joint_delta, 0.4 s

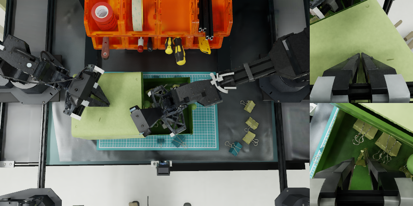R joints 18 20 -7 4 62 -11, -164 1 134, -12 20 -97, 88 47 -1, 19. L joints -24 -33 43 1 32 -1, -137 164 237, -30 -68 -67, -91 41 0, 0. Camera -275 24 1008, 18 0 -98, -1 -100 0

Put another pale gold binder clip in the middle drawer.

R493490503504489495515 L501504505500510501500
